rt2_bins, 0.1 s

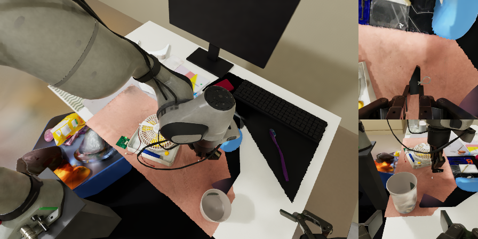R 350 -327 175, 7 82 -57, 100 -9 0, 88. L 451 -62 55, -1 0 -100, 5 -100 0, 17. Camera 208 -137 715, 42 30 -86, 58 -81 0

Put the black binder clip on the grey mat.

0 128 128 128 128 128 128 0 129 130 130 128 128 128 255
